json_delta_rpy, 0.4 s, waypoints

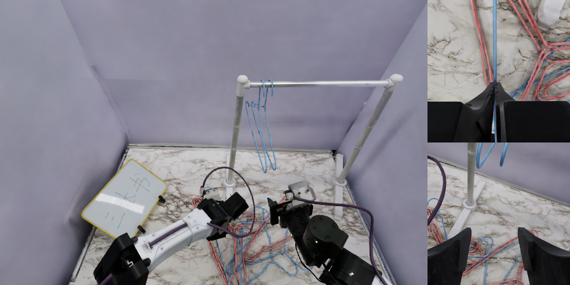R 293 -131 319, 97 23 -11, 25 -95 21, 63. L 267 61 108, 41 10 -91, 29 -96 3, 3. Camera -47 62 896, 69 1 -72, 3 -100 1

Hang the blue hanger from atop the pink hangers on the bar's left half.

{"right": {"position": {"x": 2.3, "y": 5.4, "z": -30.8}, "rotation": {"roll": -13.1, "pitch": -8.6, "yaw": 15.6}, "grip": 0.70}, "left": {"position": {"x": 7.6, "y": 22.8, "z": 30.2}, "rotation": {"roll": -1.6, "pitch": 0.7, "yaw": -23.3}, "grip": 0.00}}
